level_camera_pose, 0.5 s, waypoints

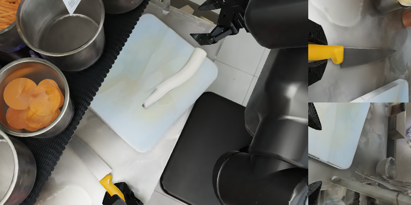R 116 889 517, -78 58 24, 30 0 95, 95. L -130 998 -5, -47 73 50, 72 0 69, 30. Camera 1017, 0 96 27, 100 0 0
R529722379422558524530500595095 L468750249453573550572500569030

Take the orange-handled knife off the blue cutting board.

L467751249452572550572500569000
